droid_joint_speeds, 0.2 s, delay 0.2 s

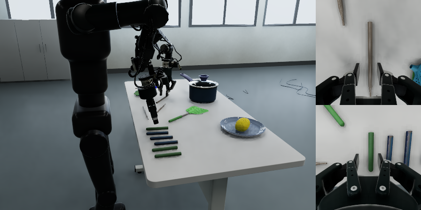R joints 94 -14 -48 112 -12 -24 -30, 265 -173 47, 24 -1 -97, -6 -100 -1, 43. L joints -84 6 58 -43 -50 -23 40, 394 231 31, -9 -12 -99, -78 62 0, 36. Camera 69 -1220 509, 18 92 -35, 98 -19 0

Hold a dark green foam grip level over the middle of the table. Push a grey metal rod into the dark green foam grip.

[0.00, 0.00, 0.00, 0.00, 0.00, 0.00, 0.00, 0.52, 0.01, 0.00, 0.00, 0.01, 0.00, 0.00, 0.00, 0.59]
